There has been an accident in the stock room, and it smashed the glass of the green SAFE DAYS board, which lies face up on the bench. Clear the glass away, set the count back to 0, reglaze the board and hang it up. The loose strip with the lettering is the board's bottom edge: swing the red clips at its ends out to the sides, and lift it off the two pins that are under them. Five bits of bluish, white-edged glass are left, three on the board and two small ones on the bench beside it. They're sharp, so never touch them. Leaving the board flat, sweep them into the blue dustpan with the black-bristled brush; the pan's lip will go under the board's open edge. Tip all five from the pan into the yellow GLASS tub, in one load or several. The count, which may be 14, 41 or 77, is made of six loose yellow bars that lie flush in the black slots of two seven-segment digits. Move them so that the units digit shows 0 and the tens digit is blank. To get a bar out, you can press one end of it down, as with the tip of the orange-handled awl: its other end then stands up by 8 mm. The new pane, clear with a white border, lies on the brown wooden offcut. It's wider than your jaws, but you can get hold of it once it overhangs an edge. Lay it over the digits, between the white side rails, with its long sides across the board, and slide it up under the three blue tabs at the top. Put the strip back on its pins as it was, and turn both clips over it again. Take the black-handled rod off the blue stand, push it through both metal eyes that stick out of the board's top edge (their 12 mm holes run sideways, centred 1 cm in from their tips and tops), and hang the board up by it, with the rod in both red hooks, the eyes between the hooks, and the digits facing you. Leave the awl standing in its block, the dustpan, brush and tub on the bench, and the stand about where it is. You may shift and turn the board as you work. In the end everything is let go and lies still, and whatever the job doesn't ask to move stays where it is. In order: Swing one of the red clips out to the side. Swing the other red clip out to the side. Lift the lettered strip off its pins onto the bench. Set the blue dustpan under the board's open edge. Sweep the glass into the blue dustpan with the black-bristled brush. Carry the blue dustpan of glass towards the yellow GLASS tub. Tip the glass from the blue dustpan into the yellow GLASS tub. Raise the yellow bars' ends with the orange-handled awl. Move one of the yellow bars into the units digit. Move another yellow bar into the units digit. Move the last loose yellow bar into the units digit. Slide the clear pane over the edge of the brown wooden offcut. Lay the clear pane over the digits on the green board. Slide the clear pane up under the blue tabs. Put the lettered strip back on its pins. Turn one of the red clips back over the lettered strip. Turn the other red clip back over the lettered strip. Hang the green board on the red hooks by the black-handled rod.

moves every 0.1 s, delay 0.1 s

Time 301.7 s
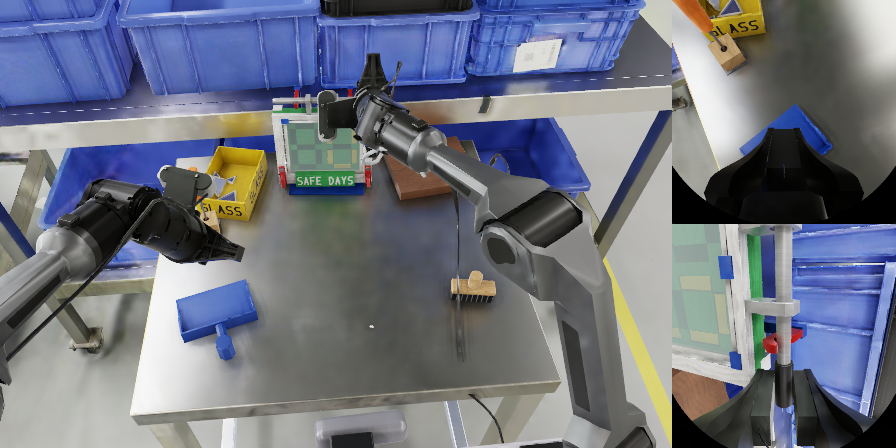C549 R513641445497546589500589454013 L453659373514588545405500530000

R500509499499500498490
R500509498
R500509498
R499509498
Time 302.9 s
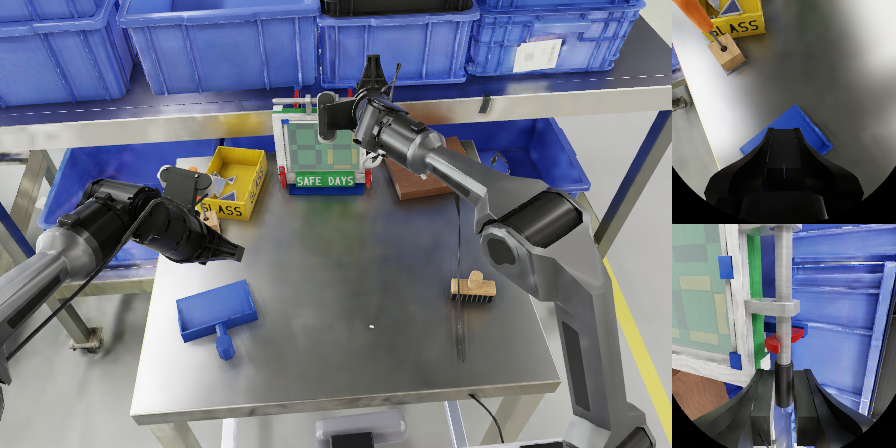C549 R513641444498545589500589455014 L453659373514588545405500530000

R500505500
R500505500
R500505500
R500504500
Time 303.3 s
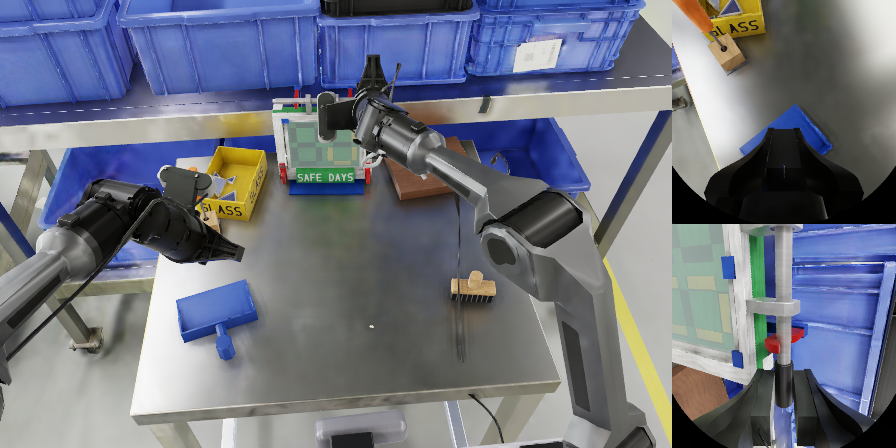C549 R513641444498545589500589455014 L453659373514588545405500530000

R500504500
R500504500
R500504500
R500503500
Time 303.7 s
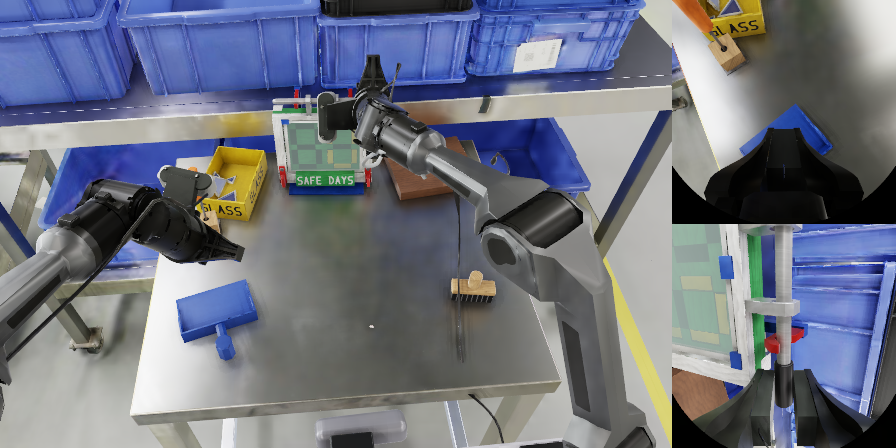C549 R513641444498545589500589455014 L453659373514588545405500530000

R500503500
R500503500
R500503500
R500503500
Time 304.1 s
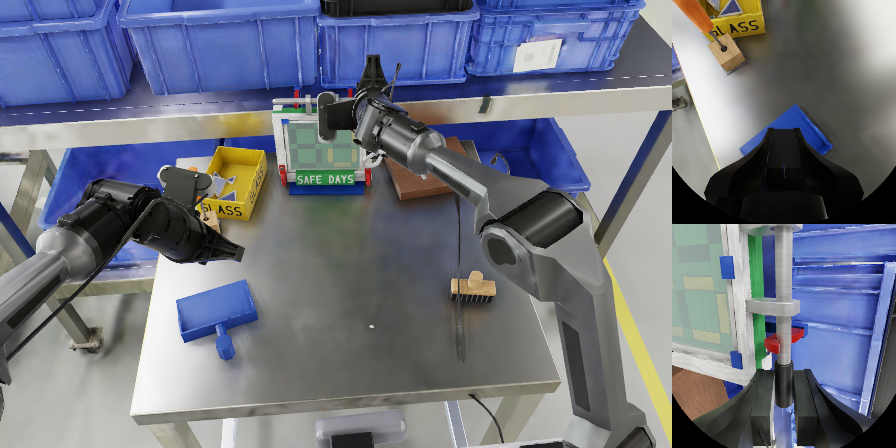C549 R513641444498545589500589455014 L453659373514588545405500530000

R500503500
R500502500
R500502500
R500502500
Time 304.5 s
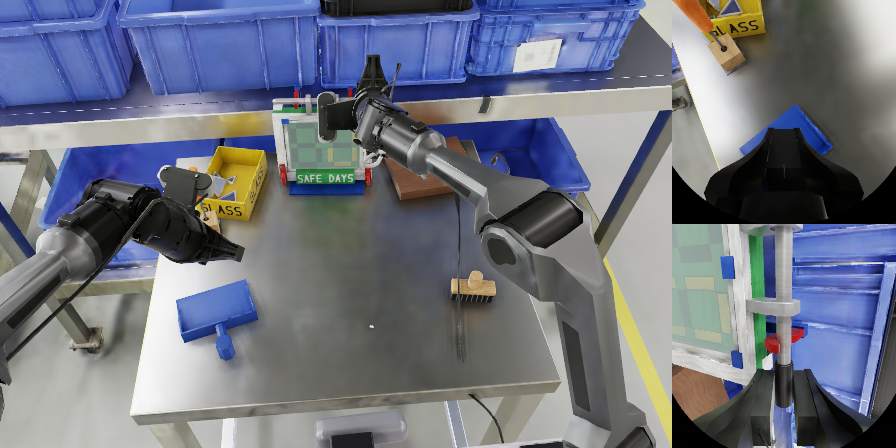C549 R513641444498545589500589455014 L453659373514588545405500530000

R500502500
R500502500
hold
hold
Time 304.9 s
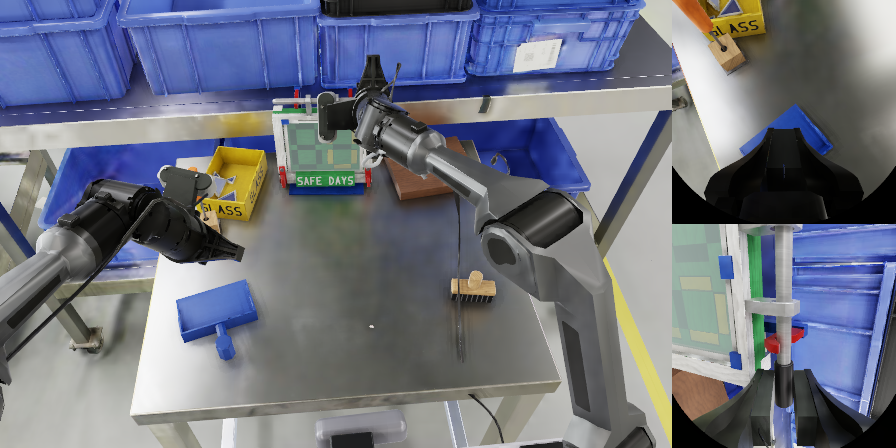C549 R513641444498545589500589455014 L453659373514588545405500530000

hold
hold
hold
hold
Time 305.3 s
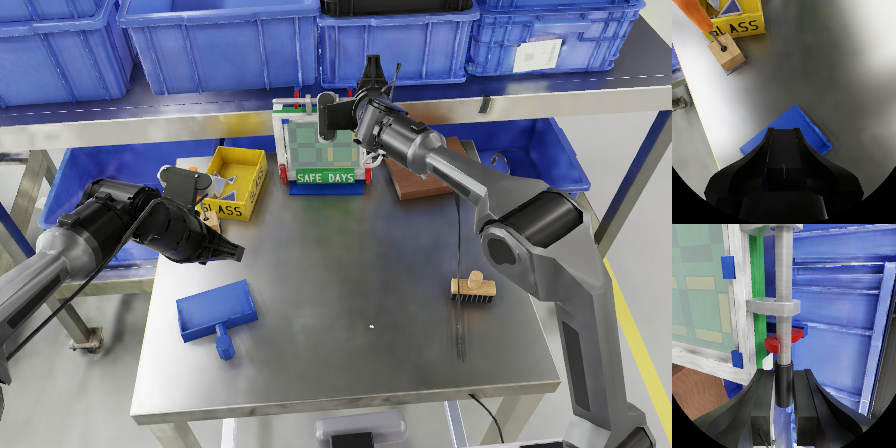C549 R513641445498545589500589455014 L453659373514588545405500530000

hold
hold
hold
hold
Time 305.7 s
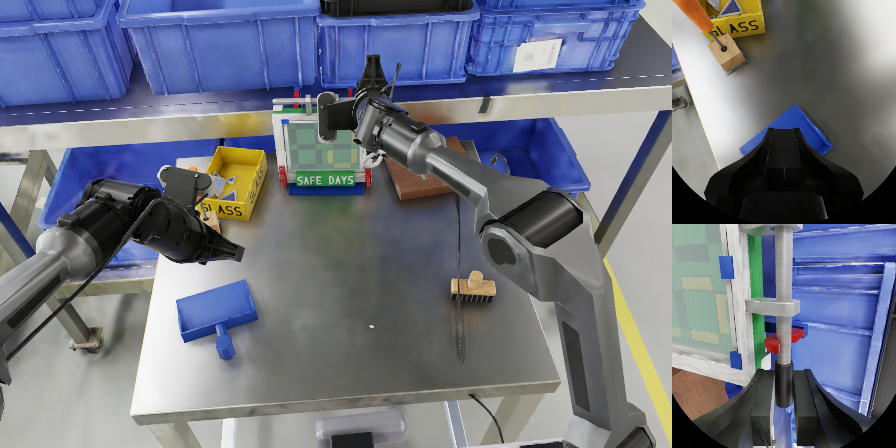C549 R513641445498545589501589455013 L453659373514588545405500530000

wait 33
R500500500500500500533
R500500500500500500533
R500499500501501502524
R501502499500502504506
R501504499499502504500
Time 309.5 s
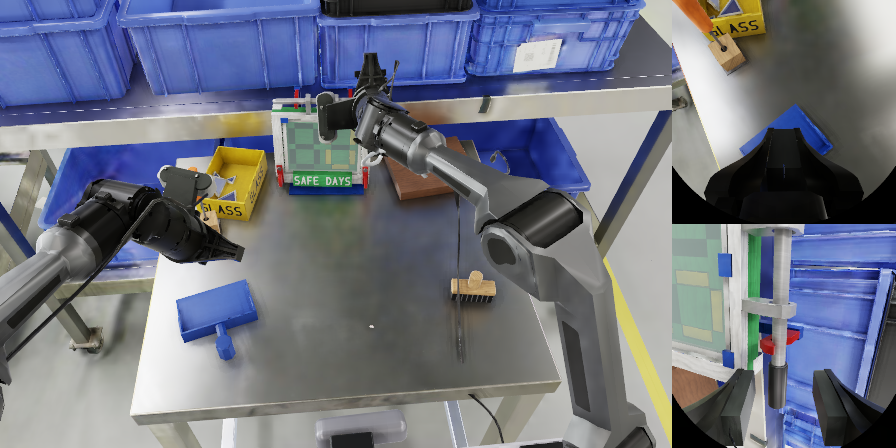C549 R513640445497544590503590456044 L453659373514588545405500530000

R501504498499502502500
R501504499
R502501490
R503497482499502499500
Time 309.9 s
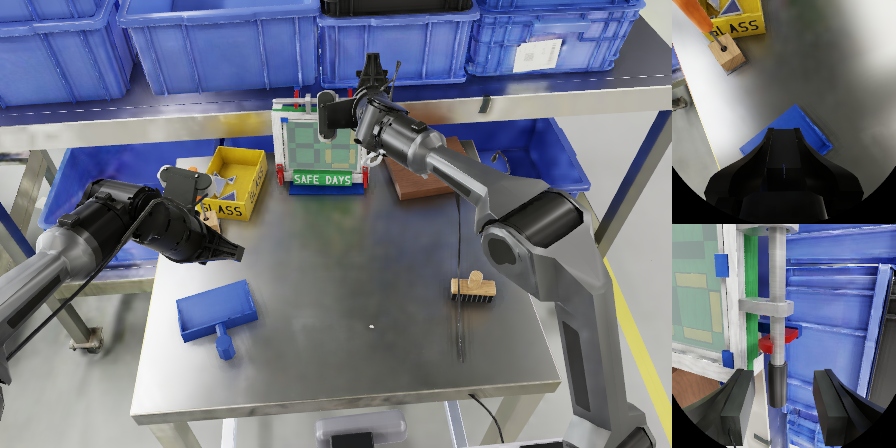C549 R513640445497544590501590456044 L453659373514588545405500530000

R504495476498502498500
R504494473498502497500
R510496468
R516489467
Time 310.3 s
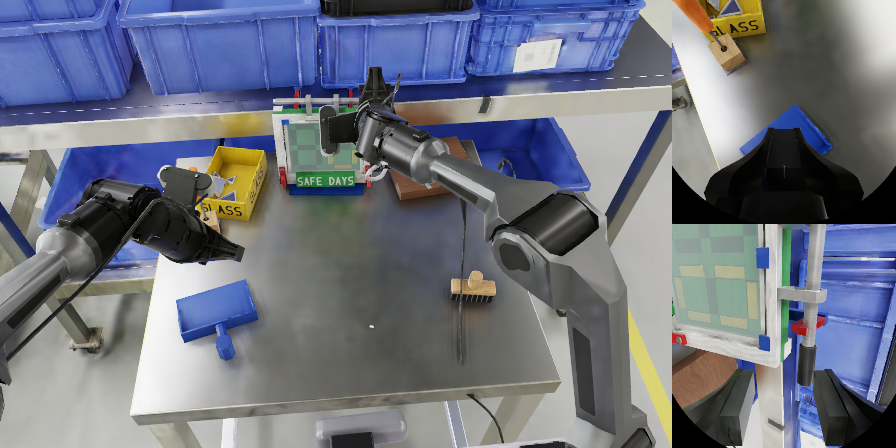C549 R515644437501549587503587451045 L453659373514588545405500530000

R514484476504500501500
R514482482505499501500
R513483485504499501500
R513485486504499501500
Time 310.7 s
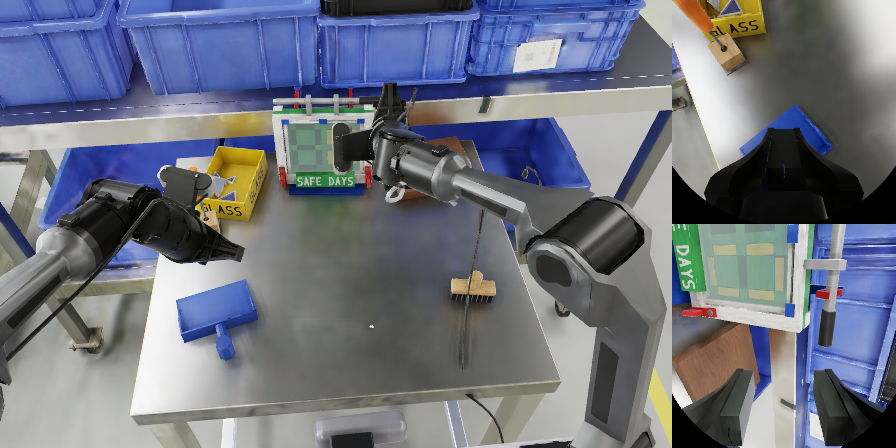C549 R521644427501550587502587450045 L453659373514588545405500530000

R512486489504500501500
R510487493504500501500
R508487496504500500500
R507487497504499500500
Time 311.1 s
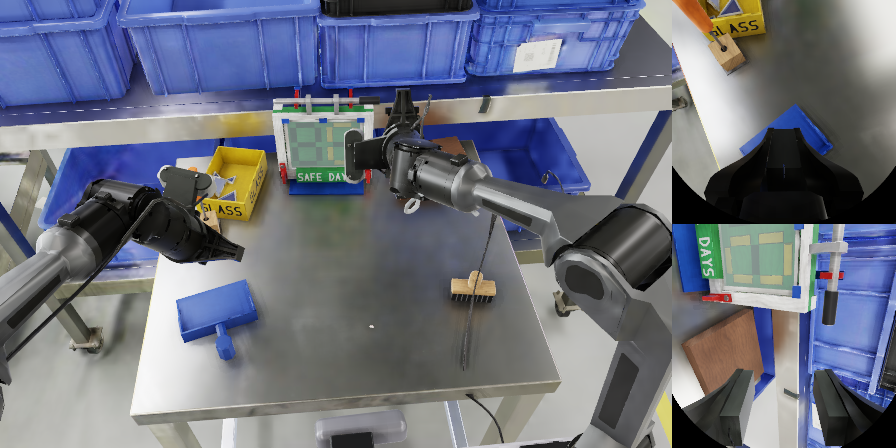C549 R524643422500549587501587451045 L453659373514588545405500530000

R507486497504500500500
R507487497504500501500
R507487497504500501500
R506488498503500500500
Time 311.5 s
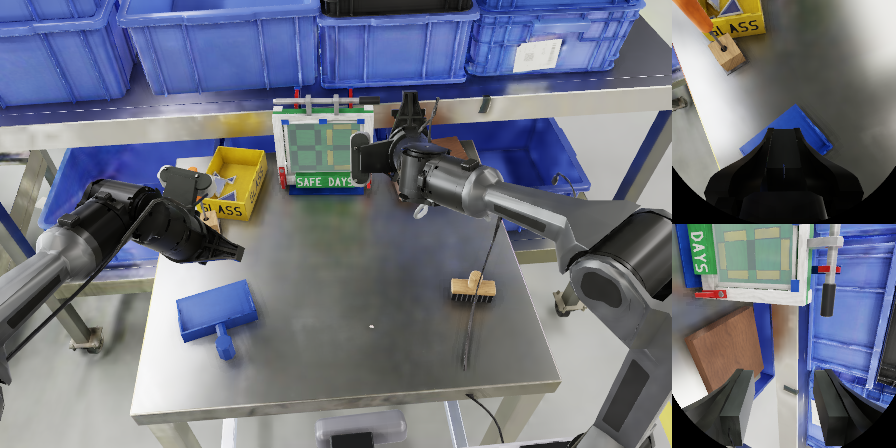C549 R526642419498548588501588452045 L453659373514588545405500530000

R505489501503500500500
R504489503
R503491504
R503491505
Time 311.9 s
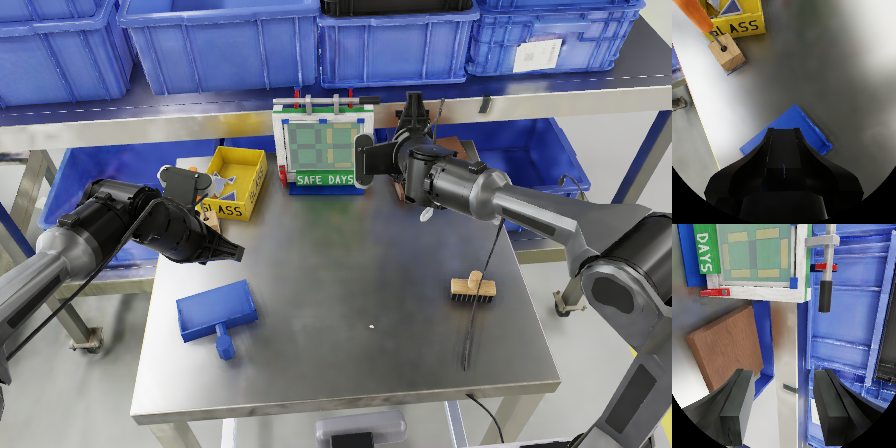C549 R527641418498547588500588453045 L453659373514588545405500530000

R503491505
R503491505
R502492504
R501493503
